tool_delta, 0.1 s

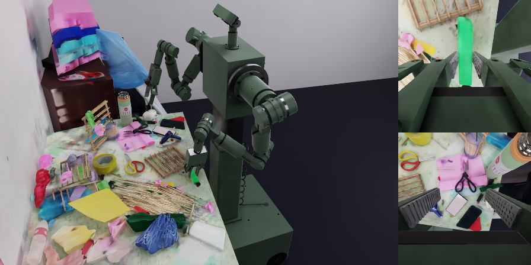R -298 1062 1883, -28 95 -12, -36 1 93, 85. L -31 1221 1412, -11 94 33, 94 -1 34, 30. Base. Head 0 52. Camera 1288, 0 56 83, 100 0 0

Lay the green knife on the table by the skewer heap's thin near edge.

R500500500 L492512498499502508470 B500500500 E500500
